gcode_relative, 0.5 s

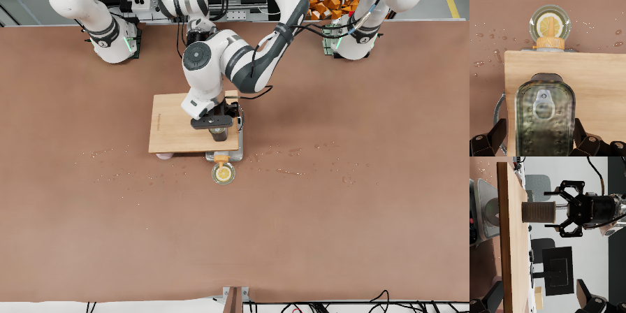R 224 -146 160, 100 0 4, -4 -7 100, 85. L 426 -44 178, -1 7 -100, 2 -100 -7, 80. Camera 853 25 1063, -32 -2 -95, 0 100 -2

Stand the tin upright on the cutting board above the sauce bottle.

T2 G91 G1 X0.7 Y-1.1 Z17.5 A0.0 B0.0 C0.0 S80.2
